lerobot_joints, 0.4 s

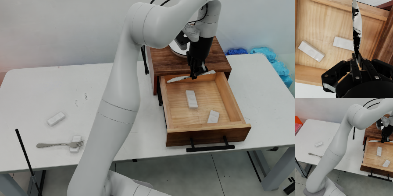R joints 52 97 287 46 172 -90 -212, 586 -4 173, 2 2 -100, 75 66 3, 11. Camera -194 -88 858, 64 23 -73, 35 -94 0
{"j1.pos": 52.0, "j2.pos": 96.6, "j3.pos": 286.8, "j4.pos": 45.8, "j5.pos": 172.3, "j6.pos": -90.2, "j7.pos": -212.3, "grip.pos": 13}

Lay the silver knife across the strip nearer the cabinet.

{"j1.pos": 50.4, "j2.pos": 98.4, "j3.pos": 289.1, "j4.pos": 43.9, "j5.pos": 172.7, "j6.pos": -91.4, "j7.pos": -215.0, "grip.pos": 0}
